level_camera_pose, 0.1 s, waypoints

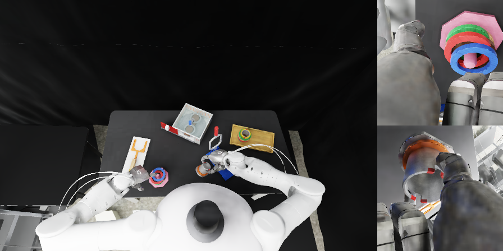R 101 1185 321, -35 90 -27, 39 -12 -91, 52, tips -46 -70 197, -42 -133 197, -18 -80 94, 2 -80 88, 23 -81 82. L -245 1197 244, 0 100 0, 62 0 79, 85, tips -52 54 197, -52 154 196, -17 77 97, 3 78 91, 24 78 85. Camera 1295, -1 90 45, 100 1 0
R525796330465590473539488409052t500500500i500500500m500500500r500500500l500500500 L439799311500600500562500579085t500500500i500500500m500500500r500500500l500500500

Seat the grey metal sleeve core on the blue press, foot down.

R542793338496600493540496409044 L439799311500600500561501579088i500499500
